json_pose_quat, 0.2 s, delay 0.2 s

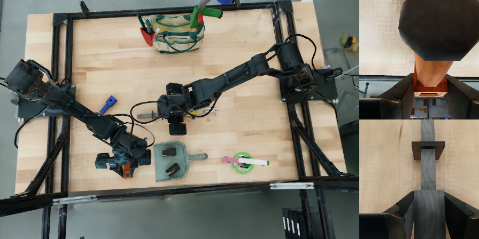R -84 47 28, -1 50 -87, 100 1 0, 26. L -299 204 24, -70 -1 -71, 2 -100 0, 26. Camera -319 11 986, 22 -1 -98, -6 -100 -1
{"right": {"position": [-0.084, 0.047, 0.028], "rotation": [0.182, -0.679, -0.688, -0.180], "gripper": 0.026}, "left": {"position": [-0.299, 0.204, 0.024], "rotation": [0.003, 0.925, 0.010, -0.380], "gripper": 0.026}}

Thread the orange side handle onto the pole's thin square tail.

{"right": {"position": [-0.084, 0.046, 0.028], "rotation": [0.182, -0.679, -0.688, -0.179], "gripper": 0.000}, "left": {"position": [-0.299, 0.205, 0.081], "rotation": [0.005, 0.924, 0.009, -0.382], "gripper": 0.000}}
